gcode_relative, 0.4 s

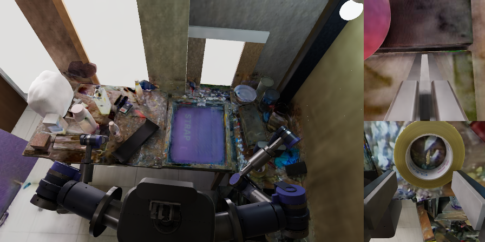R 400 -508 134, -12 0 -99, 0 -100 0, 52. L 500 568 24, 50 9 -86, 1 -100 -10, 0. Camera -150 -40 1371, 53 4 -85, 10 -100 2

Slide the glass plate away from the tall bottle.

T2 G91 G1 X-6.9 Y0.1 Z-1.3 A0.1 B0.0 C0.0 S0.0
